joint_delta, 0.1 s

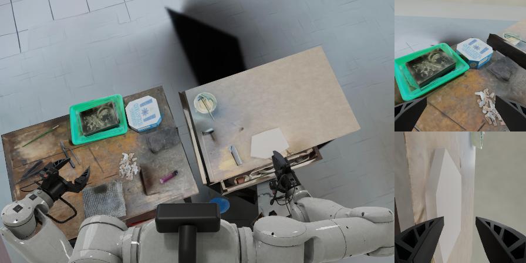R joints -66 -15 -13 -90 -16 11 -57, 327 -340 36, 90 32 -29, 28 10 96, 39. L joints 121 -80 -152 -120 1 29 -83, 260 404 196, 75 -34 -57, -38 -92 4, 90. Camera 39 -23 1246, 31 1 -95, 0 -100 -1

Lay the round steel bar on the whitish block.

R545603517311559536668501
